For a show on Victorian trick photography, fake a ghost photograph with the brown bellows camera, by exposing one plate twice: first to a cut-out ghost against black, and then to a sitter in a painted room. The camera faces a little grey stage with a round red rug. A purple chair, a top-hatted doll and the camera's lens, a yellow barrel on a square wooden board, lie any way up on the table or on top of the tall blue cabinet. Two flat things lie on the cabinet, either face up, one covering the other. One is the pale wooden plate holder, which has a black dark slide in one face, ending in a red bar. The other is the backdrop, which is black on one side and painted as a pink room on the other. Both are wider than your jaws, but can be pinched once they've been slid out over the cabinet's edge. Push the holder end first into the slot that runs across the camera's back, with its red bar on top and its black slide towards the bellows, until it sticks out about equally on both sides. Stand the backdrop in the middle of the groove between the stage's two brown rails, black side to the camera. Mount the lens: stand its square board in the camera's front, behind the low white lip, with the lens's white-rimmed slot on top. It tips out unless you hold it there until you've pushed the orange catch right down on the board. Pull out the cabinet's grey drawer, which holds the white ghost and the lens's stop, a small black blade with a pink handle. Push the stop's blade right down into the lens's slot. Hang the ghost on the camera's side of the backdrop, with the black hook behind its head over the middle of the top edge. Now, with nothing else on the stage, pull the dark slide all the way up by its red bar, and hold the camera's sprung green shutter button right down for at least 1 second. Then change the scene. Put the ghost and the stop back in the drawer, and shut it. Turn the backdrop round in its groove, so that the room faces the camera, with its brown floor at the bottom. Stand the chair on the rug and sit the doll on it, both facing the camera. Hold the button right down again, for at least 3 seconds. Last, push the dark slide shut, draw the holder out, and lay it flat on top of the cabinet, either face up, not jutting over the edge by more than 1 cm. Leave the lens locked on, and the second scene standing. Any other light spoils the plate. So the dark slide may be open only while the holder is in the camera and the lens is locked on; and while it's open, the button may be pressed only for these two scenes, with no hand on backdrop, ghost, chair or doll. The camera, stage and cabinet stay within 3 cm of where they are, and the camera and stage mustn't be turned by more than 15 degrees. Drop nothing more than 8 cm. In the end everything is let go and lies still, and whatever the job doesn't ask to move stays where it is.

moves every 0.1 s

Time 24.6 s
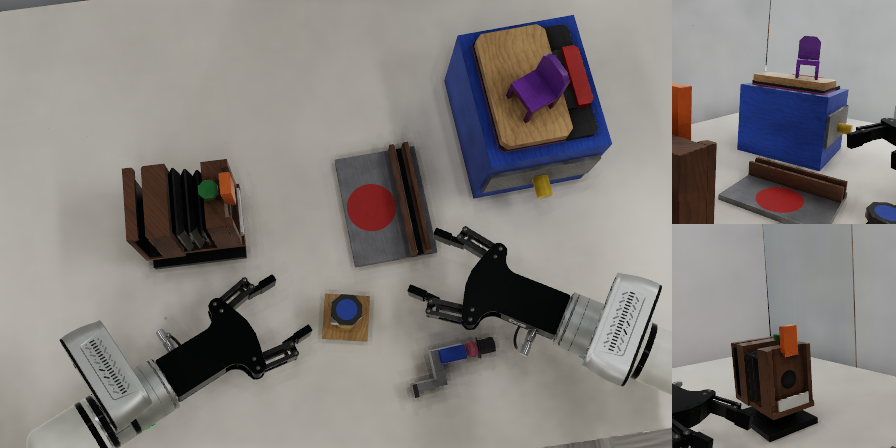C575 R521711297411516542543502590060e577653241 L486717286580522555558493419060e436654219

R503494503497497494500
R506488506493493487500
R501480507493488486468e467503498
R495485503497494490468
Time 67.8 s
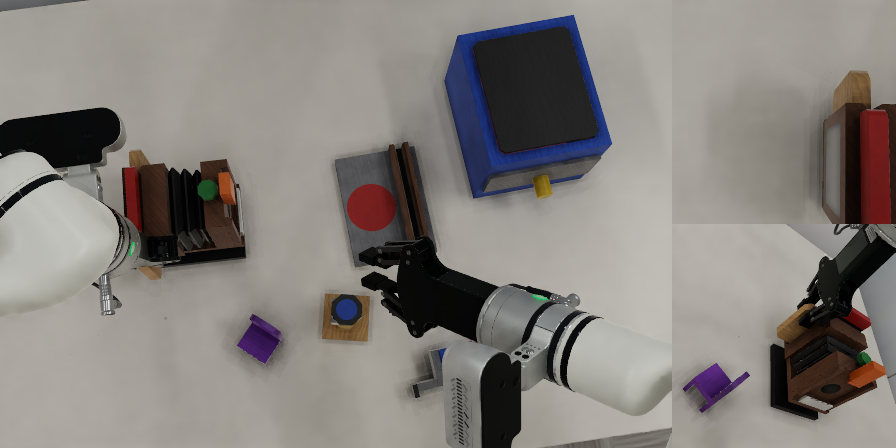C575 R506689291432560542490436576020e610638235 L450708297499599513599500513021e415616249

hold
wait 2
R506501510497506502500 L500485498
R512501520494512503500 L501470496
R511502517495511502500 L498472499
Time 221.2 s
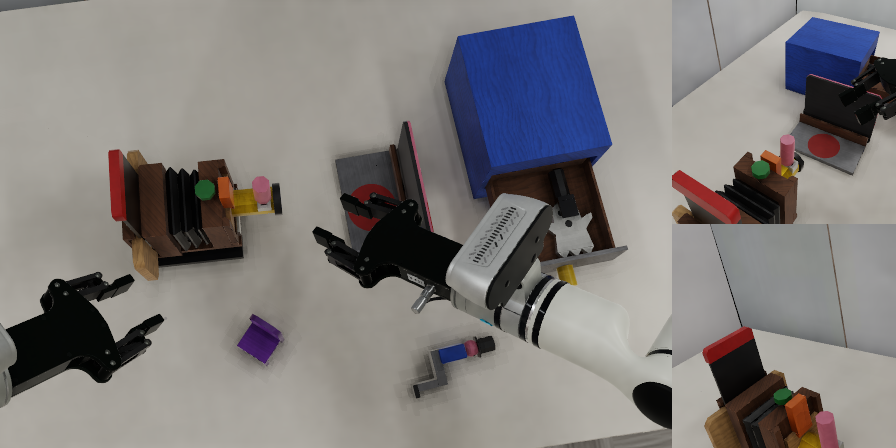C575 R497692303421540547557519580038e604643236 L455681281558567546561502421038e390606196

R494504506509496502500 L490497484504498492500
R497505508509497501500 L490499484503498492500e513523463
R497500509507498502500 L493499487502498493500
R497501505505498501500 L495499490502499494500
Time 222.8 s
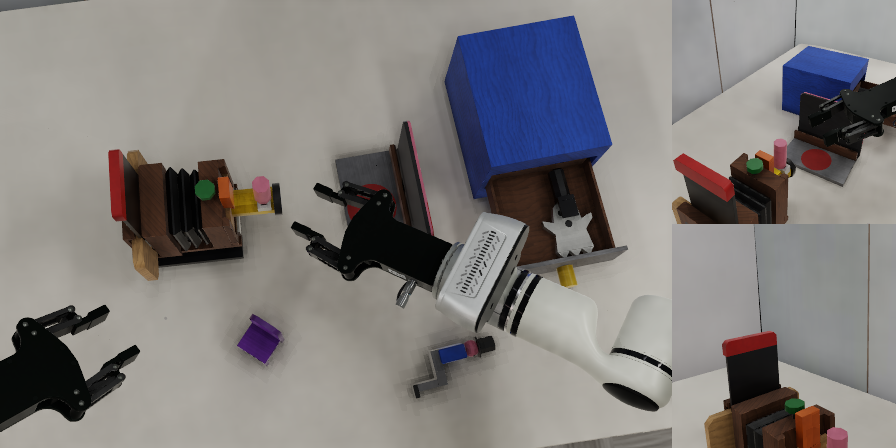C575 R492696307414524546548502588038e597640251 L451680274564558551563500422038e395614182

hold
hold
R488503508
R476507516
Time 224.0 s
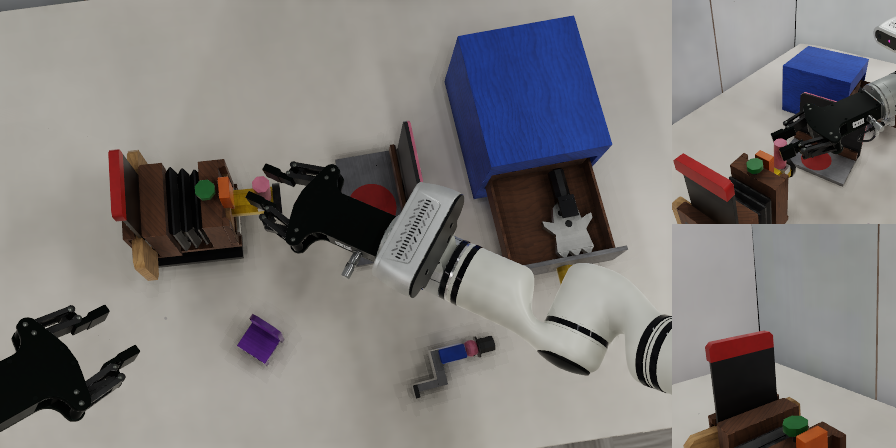C575 R479699314414524546547502588022e583643256 L451680274564558551563500422038e395614182

R499500499501500500479
R499500499500500500490
R499500500499500500490
R499500500500500500490
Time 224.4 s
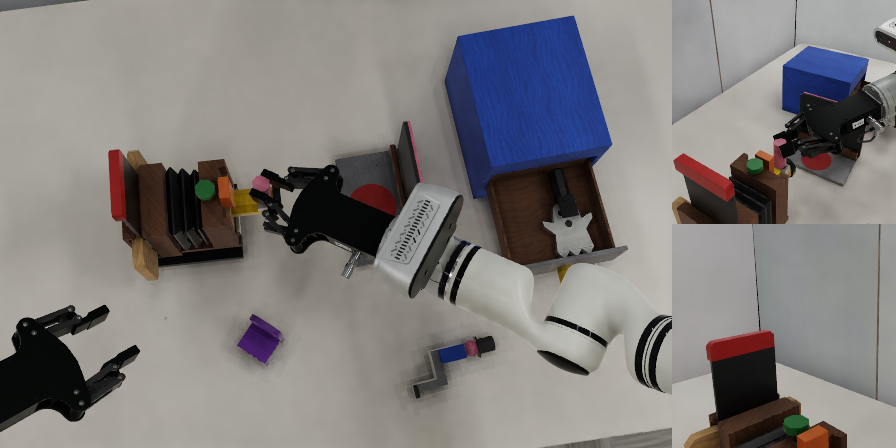C575 R479699314414524546547501588017e583643256 L451680274564558551563500422038e395614182

R500491500
R500483500
R502479501
R503480501
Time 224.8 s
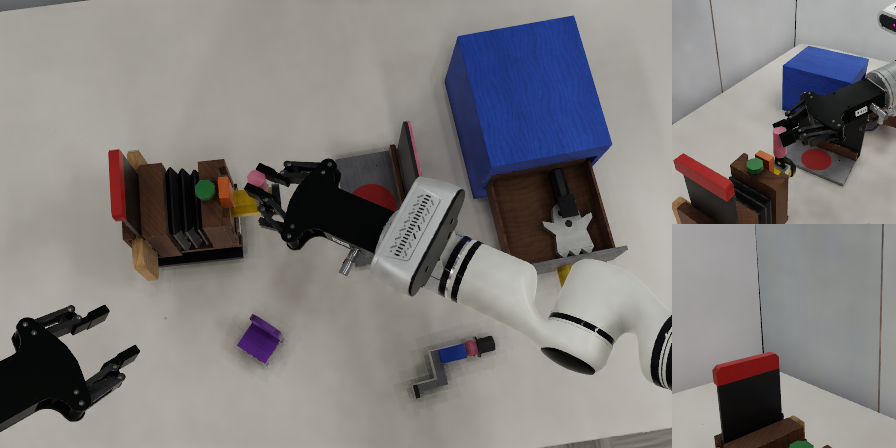C575 R478693314414523545547501588017e587642256 L451680274564558551563500422038e395614182

R503489501
R503498501e503502496
R502502501
hold
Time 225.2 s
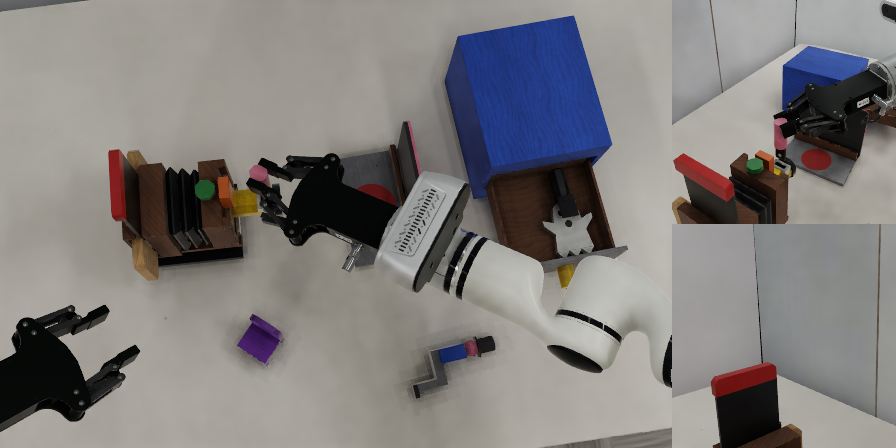C575 R479691314414524546547501588017e589641256 L451680274564558551563500422038e395614182

hold
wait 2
R512498500503494495490
R524496501507489491490
R532492507511487488490
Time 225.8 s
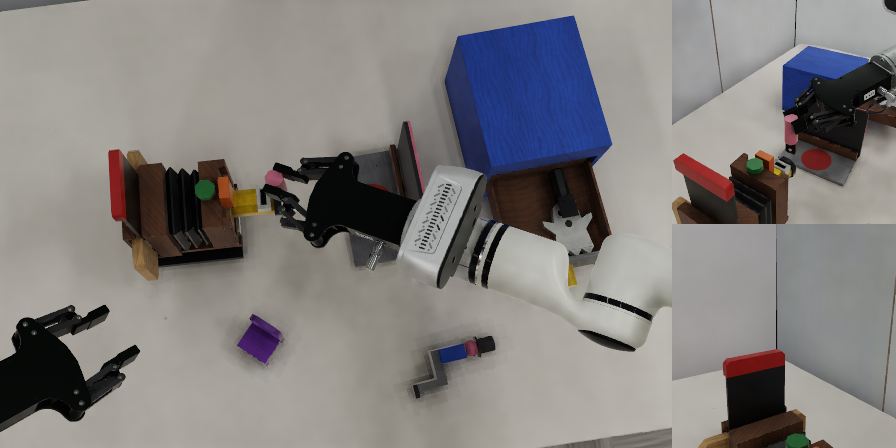C575 R485691313412529538538493592017e593634261 L451680274564558551563500422038e395614182

R531492505511487488490
R530491504511487489490
R529493504511487489490
R528493503511487488490e511471508
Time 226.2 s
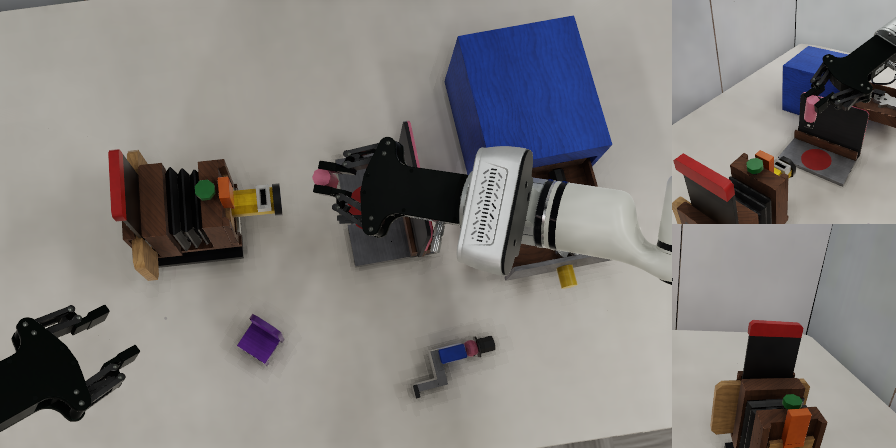C575 R496689313411538526517476596017e598619269 L451680274564558551563500422038e395614182

R527493502510487488490e511474505
R527497499511487488490
R525497498511487488490
R523496498510487489490
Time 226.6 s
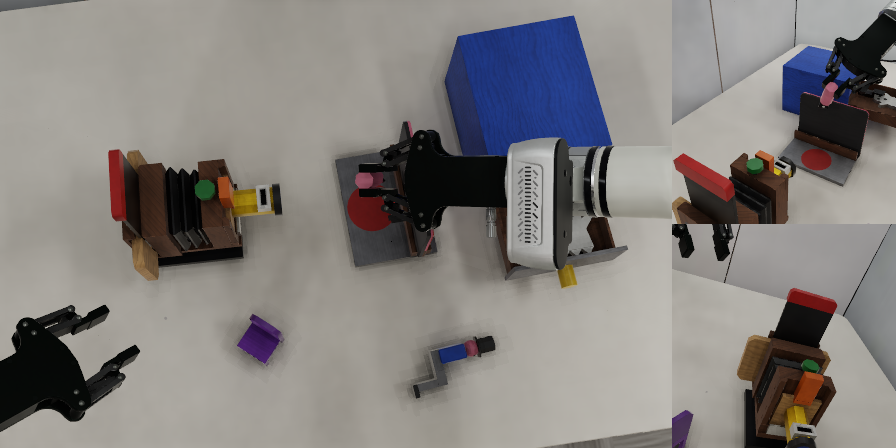C575 R506688311415550515494462592017e601609271 L451680274564558551563500422038e395614182

R522496498510487489490
R522498498510487488490e506483500
R521497497510487488490e507485498
R522501495510486488490
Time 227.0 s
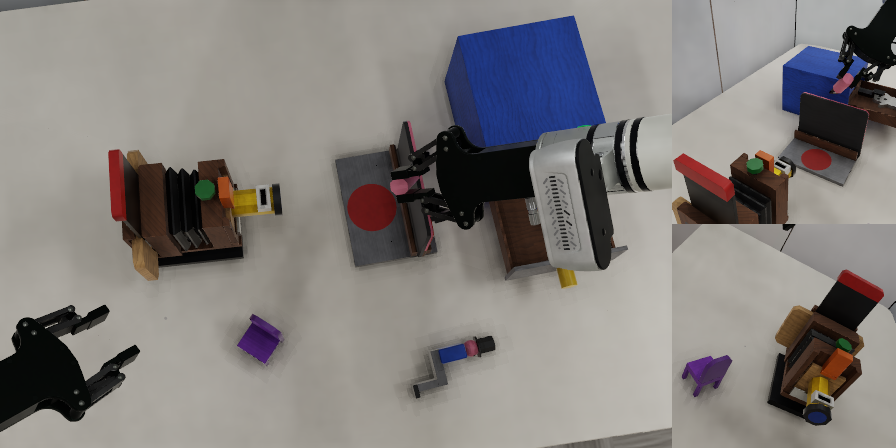C575 R514688310422562507471453583017e602601272 L451680274564558551563500422038e395614182

R521501494509487489490
R518500495510487489490
R518501495510487488490
R517501496510487488490e504488498
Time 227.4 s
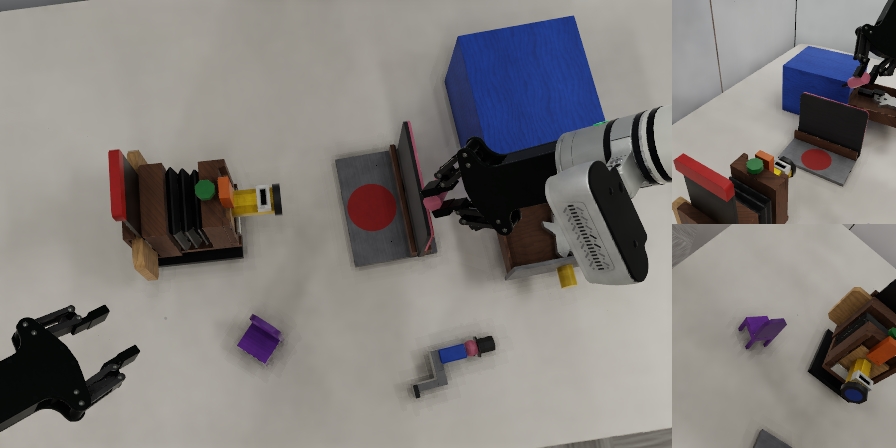C575 R521688307431573502448449569017e601593273 L451680274564558551563500422038e395614182

R517501496510487489490e506491496
R520506494510487488490
R518505494510488488490
R514503497510487489490
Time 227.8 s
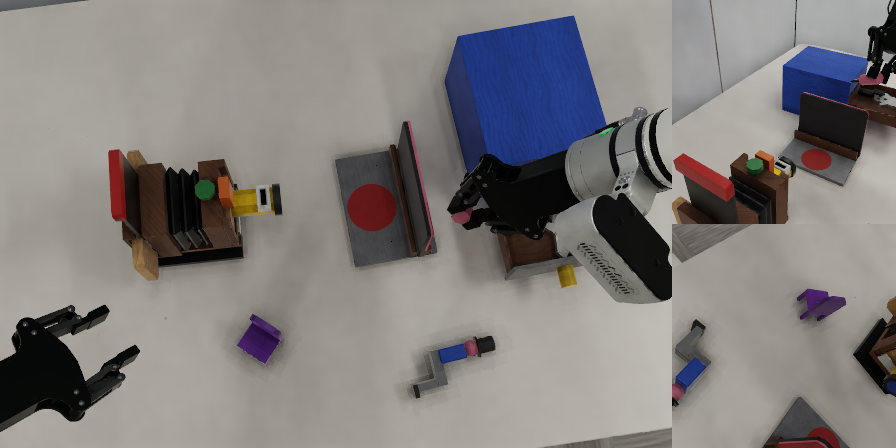C575 R528691304444583501429451551017e601588272 L451680274564558551563500422038e395614182

R515504497510487488490e499490500
R514505498510487488490e499492499
R515507497510487488490
R515507497510487488490
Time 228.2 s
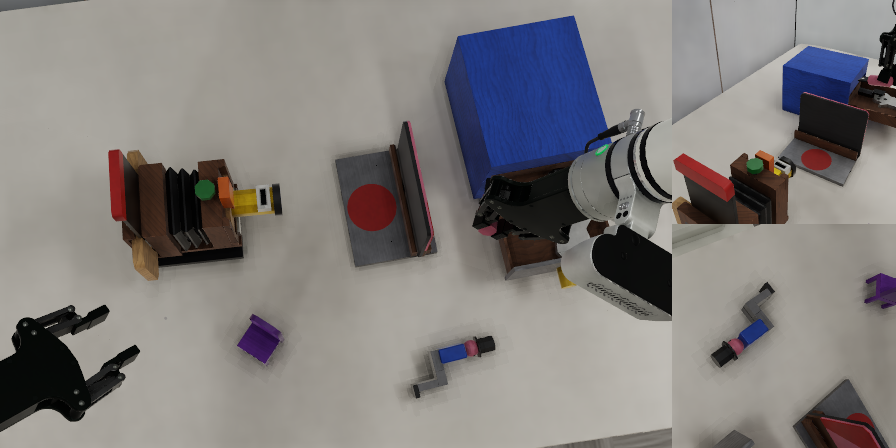C575 R535694302459591504414460531017e599584273 L451680274564558551563500422038e395614182

R512505499510487489490
R512506501510487489490e495497502
R514509500510486488490
R513510499509486488490
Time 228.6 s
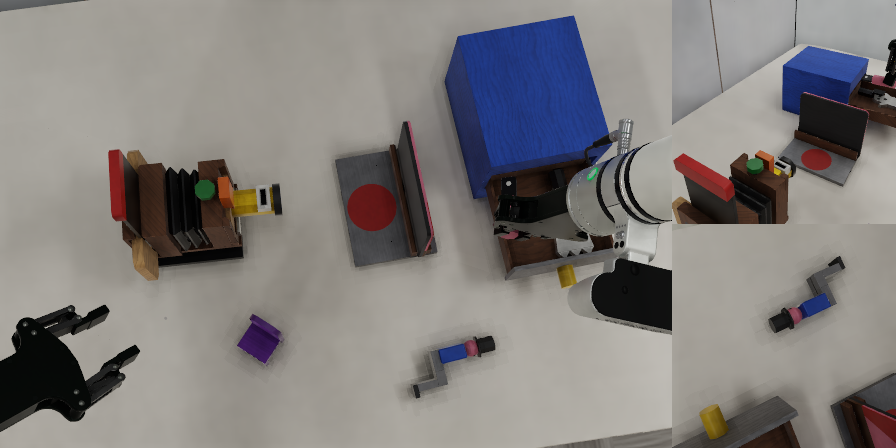C575 R541697302473596510405472511017e596581274 L451680274564558551563500422038e395614182

R513511499509486488490
R513511501509487488490
R512510501507489490490
R509508501505491492490
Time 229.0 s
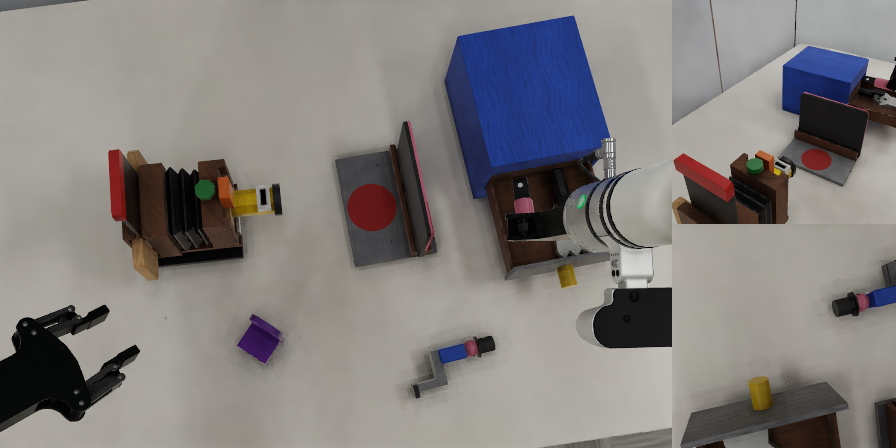C575 R546701302486597518401487493017e594583276 L451680274564558551563500422038e395614182

R507506501504493494490e504515500
R506505500503494495490e507517499
R507506499502496496490
R506506500502497496490
